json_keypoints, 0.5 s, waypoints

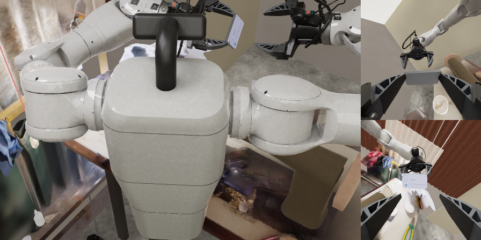R 411 -220 421, 41 86 -31, 85 -24 47, 89. L 413 -127 420, -25 -97 -3, -82 23 -53, 83. Camera -574 -55 1093, 69 4 -72, 6 -100 0
{"right": {"points": [361.5, -323.2, 457.9, 364.3, -207.2, 395.4, 456.9, -232.9, 446.9]}, "left": {"points": [443.1, -10.6, 423.7, 371.3, -115.1, 392.7, 455.3, -138.4, 447.2]}}

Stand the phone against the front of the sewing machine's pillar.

{"right": {"points": [364.0, -321.9, 465.2, 363.9, -205.6, 403.3, 455.6, -227.4, 458.0]}, "left": {"points": [450.1, -7.0, 427.7, 386.7, -115.5, 404.0, 459.8, -132.5, 450.2]}}
